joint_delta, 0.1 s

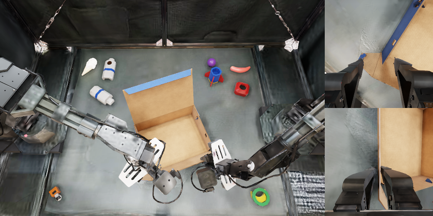R joints 40 4 41 -50 42 53, -125 -141 61, 27 49 -83, 84 30 45, 6. L joints -21 21 -1 0 70 18, -155 61 103, 0 1 -100, 76 -65 -1, 48. Camera -295 -15 828, 43 2 -90, 1 -100 -2

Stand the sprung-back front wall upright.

R500501499500500498494 L500500500500500500501
